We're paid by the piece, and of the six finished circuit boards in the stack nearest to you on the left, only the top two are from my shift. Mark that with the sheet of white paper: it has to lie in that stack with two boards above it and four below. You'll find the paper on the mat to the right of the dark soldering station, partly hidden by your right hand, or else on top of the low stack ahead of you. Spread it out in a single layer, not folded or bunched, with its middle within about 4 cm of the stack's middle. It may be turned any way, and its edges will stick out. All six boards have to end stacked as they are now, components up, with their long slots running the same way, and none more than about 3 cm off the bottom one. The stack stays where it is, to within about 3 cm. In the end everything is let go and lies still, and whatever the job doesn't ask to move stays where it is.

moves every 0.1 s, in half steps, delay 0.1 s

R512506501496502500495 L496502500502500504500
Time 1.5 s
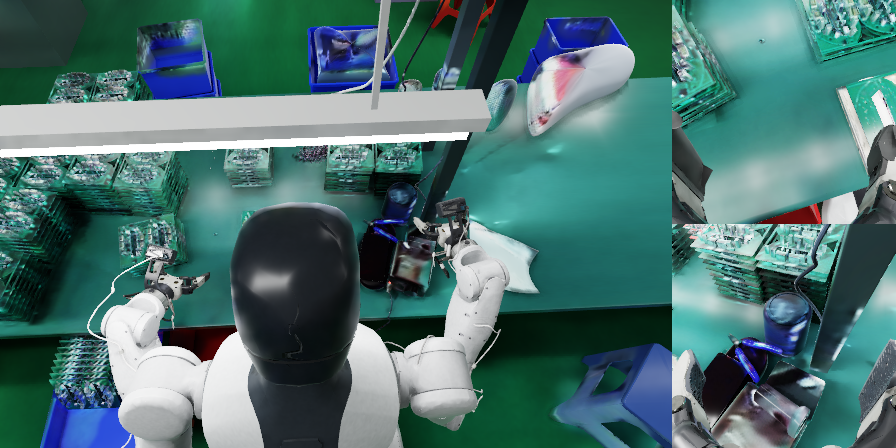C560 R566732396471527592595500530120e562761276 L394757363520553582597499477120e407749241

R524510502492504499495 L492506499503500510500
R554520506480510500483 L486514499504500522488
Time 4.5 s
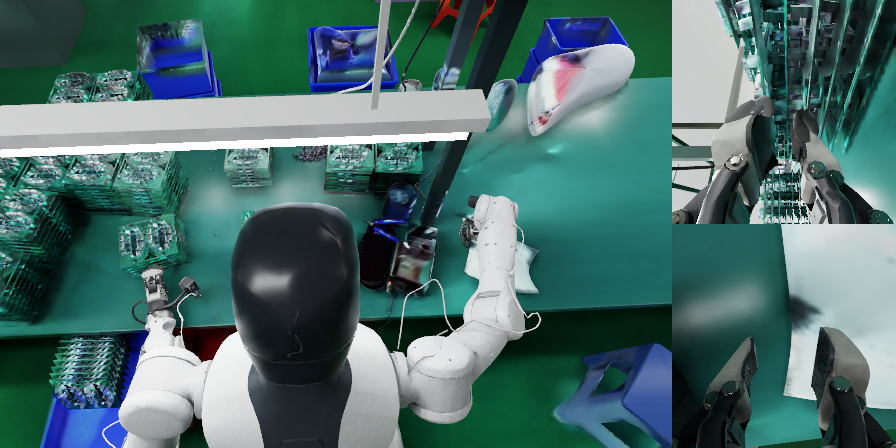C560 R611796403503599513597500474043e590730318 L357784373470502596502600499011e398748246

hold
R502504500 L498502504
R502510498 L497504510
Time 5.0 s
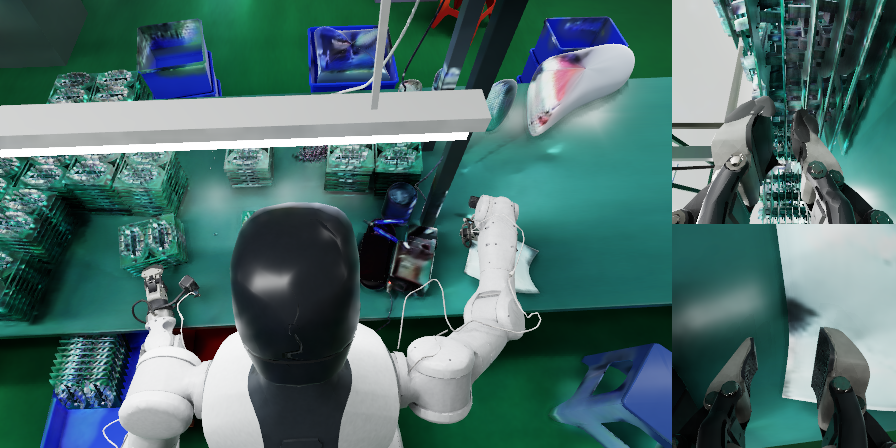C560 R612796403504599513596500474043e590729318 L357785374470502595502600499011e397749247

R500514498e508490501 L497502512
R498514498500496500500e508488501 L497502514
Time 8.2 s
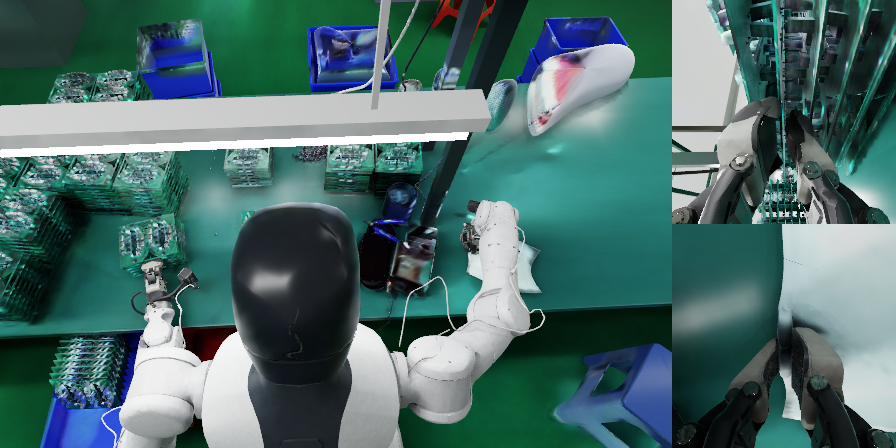C560 R613801402501599513597503476008e593727318 L355785380471502596502600498003e394749251

R507420491512504525493 L517474467502504500498
R515390487517506534493 L531486442502508500498
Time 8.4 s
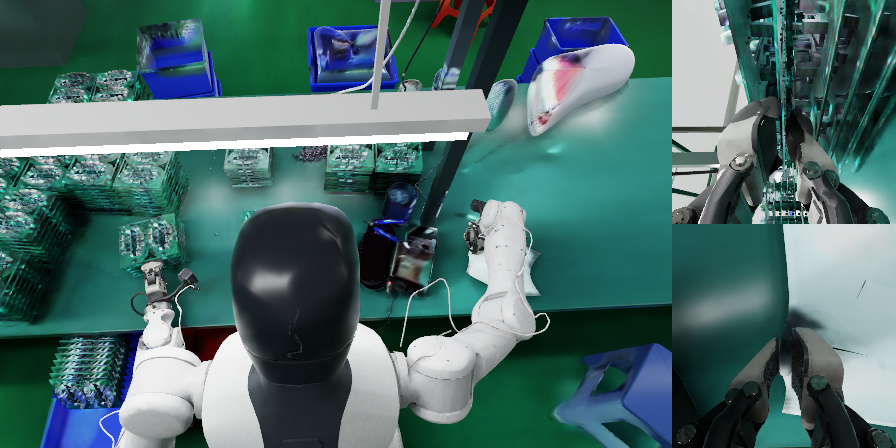C560 R612796401493599516596511474008e595726315 L357782378471502596502600498003e394748248

R515376483519508540493 L542494425502512502498
R518366481521510540493e552450448 L551502412500514502498
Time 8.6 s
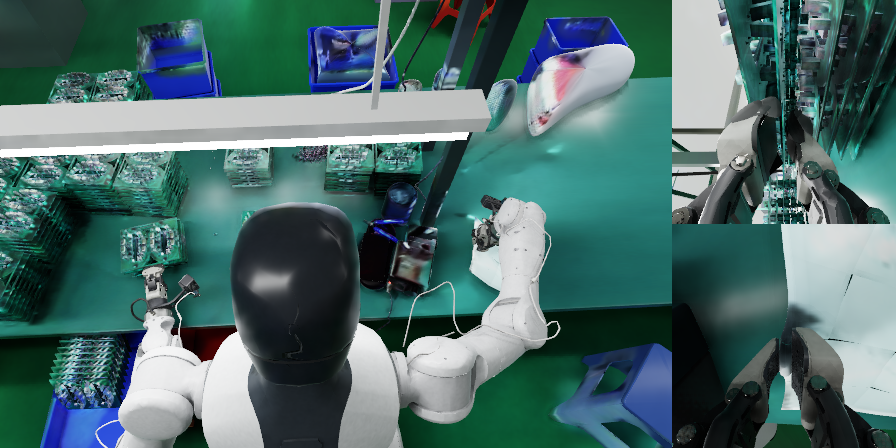C560 R613785399480596521593525473008e600723310 L360781372475501597502600499003e395746242

R516366481521510540493e548446450 L554502408500514500498
R514370477519510538493 L556500408500514500498
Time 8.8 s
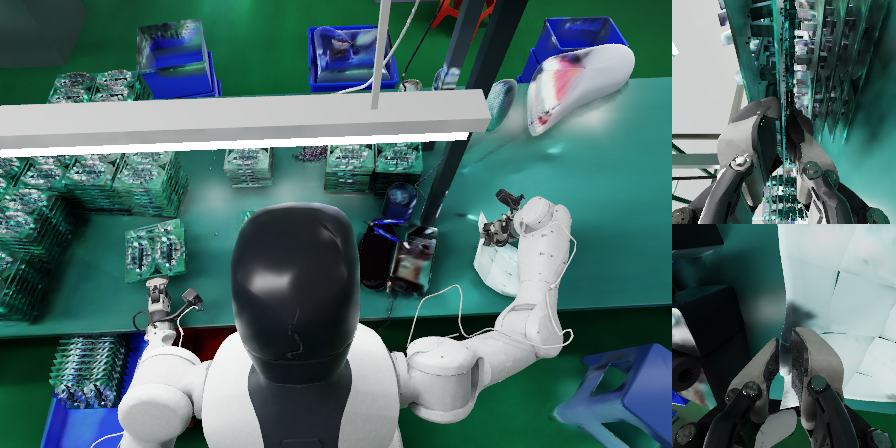C560 R614772397466589529586542473008e605719305 L366782363480501598502600499003e396742235

R504372478519510542493 L554502408500514500498
R480380476517508539493 L554502408500514500498
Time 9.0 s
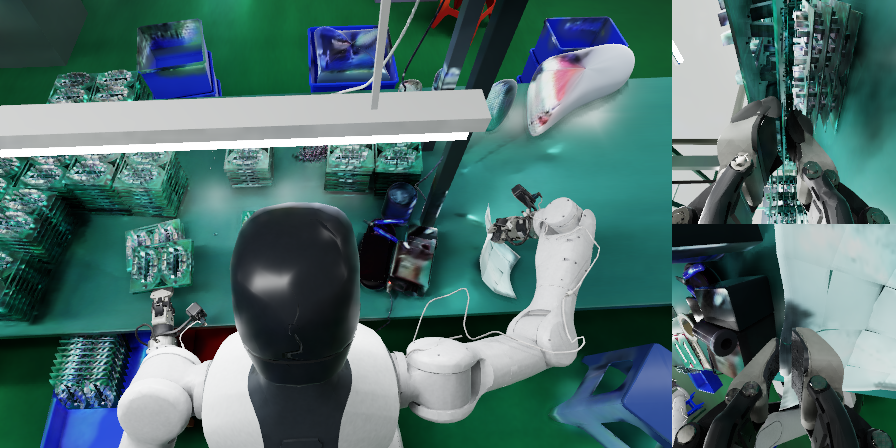C560 R614759395454581536578557473008e609714300 L371782354485501599502600499003e397737228

R460388475515508533493 L554502408498514500498e507446444
R438394473516506531493e531438416 L553514418498512500498
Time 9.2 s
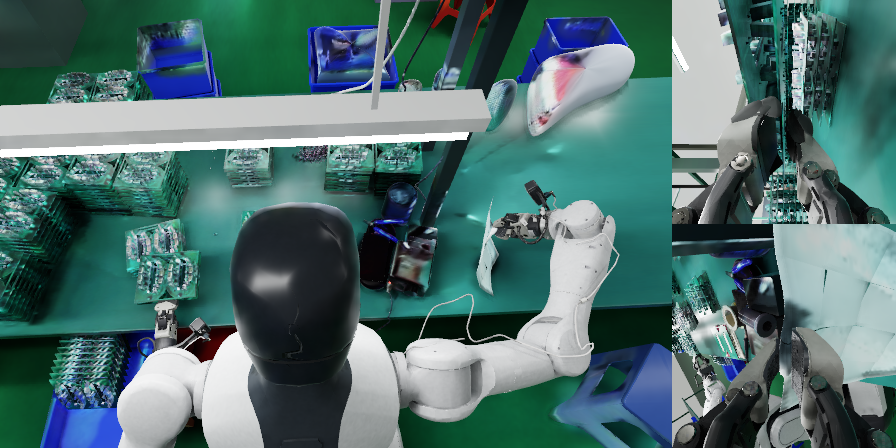C560 R611747393444571543567569474008e611710295 L377782345490501600502600499003e398732222

R432400468514504531493e516482425 L552528430500512500498
R423400466513504535493e497536442 L546552448
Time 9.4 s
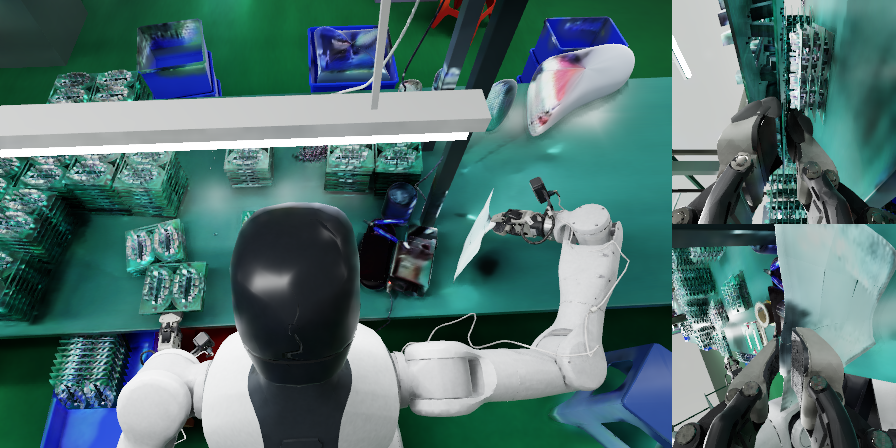C560 R605736390437561548559578477008e614708288 L382783337495501600501600499003e399729219

R416390467517506539493 L539570461
R418398471517506537493 L534568477e549540516
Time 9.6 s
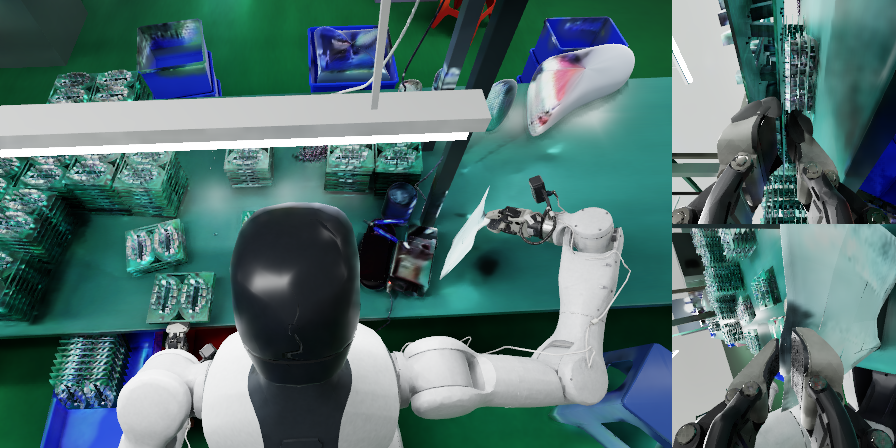C560 R597726387431550552547586479008e613711283 L386789332497502600501600498003e402730218

R414406477519506536493 L527558486e549540520
R401430486516504527493 L512538495
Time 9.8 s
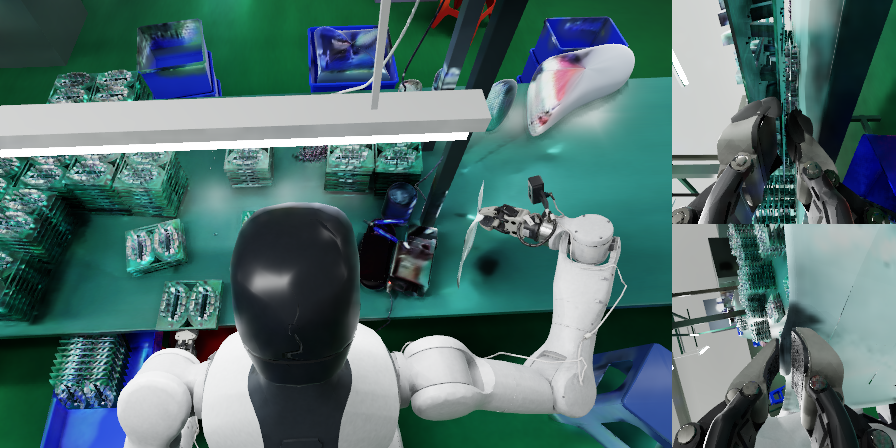C560 R589717385426538556534592483008e610719279 L390797329497502600502600498003e406733220

R390450491513502519493e476544478 L502524500
R376470496511502515493e475544484 L502516502
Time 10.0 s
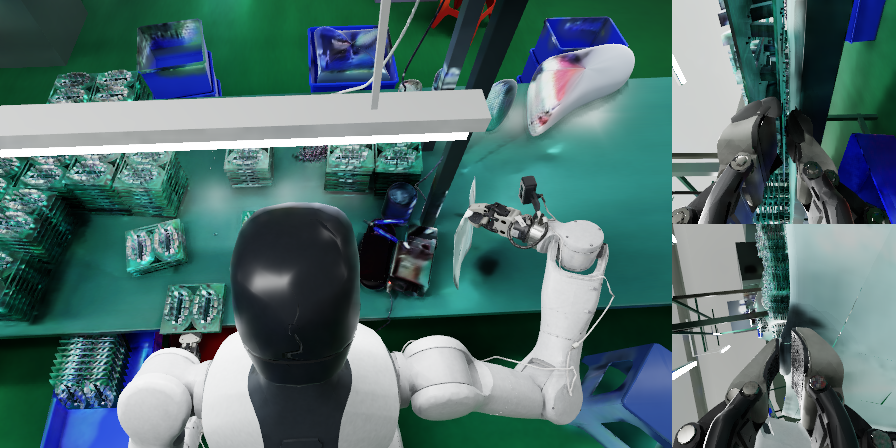C560 R579711384425528559525596486008e607726277 L391800329496502600502600498003e409736221

R370490497507502515493 L502514502
R364498499507500515493 L502510502502500500514e523514508
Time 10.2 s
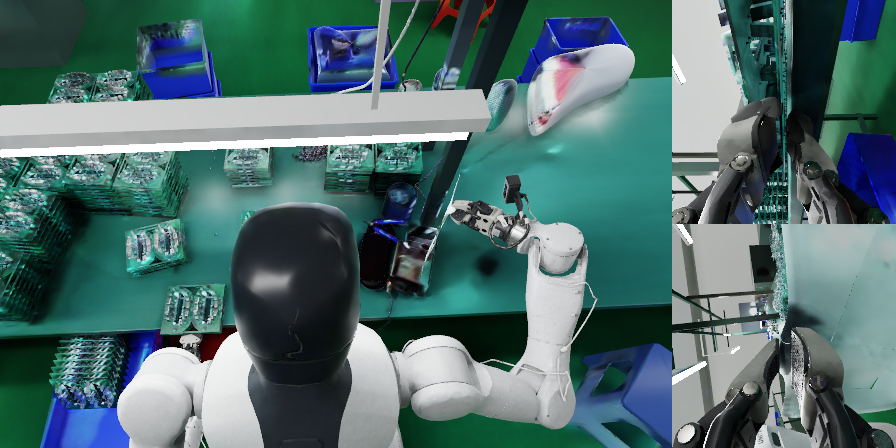C560 R567709384425523562520597489008e605730276 L391802329496502600502600498003e409737222

R363494501509500515493 L502506502500500500512e528512506
R363494505509498515493 L496504500500498500509
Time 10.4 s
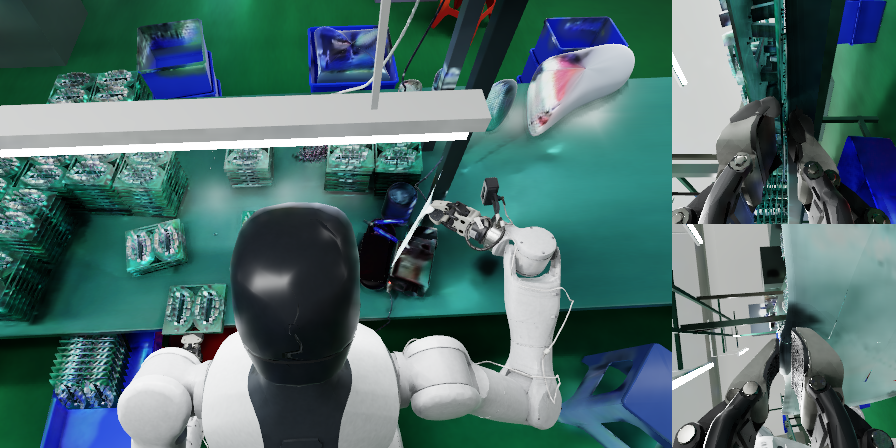C560 R554709385424517563515598491008e601736276 L392803329497502600502600498009e411738223

R363496507509498515493
R363500513505498508493
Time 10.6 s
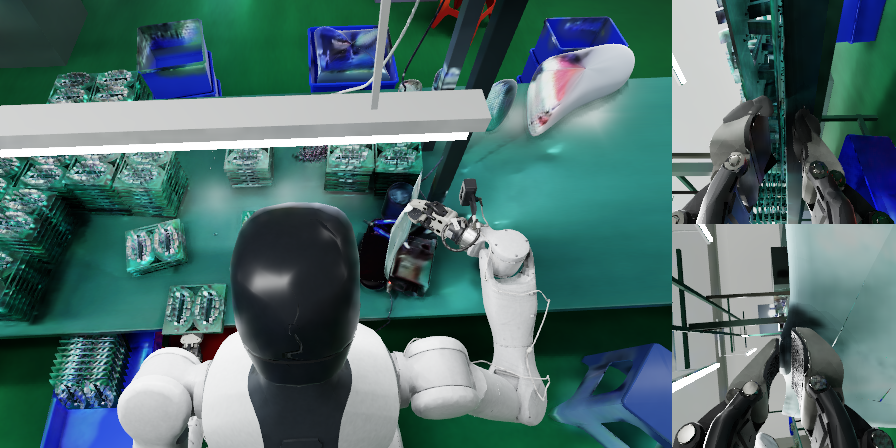C560 R541709386424512564510599493008e596741278 L392803329497502600502600498014e412738223

R362502515 Le520506502
R366502519 Le524506502
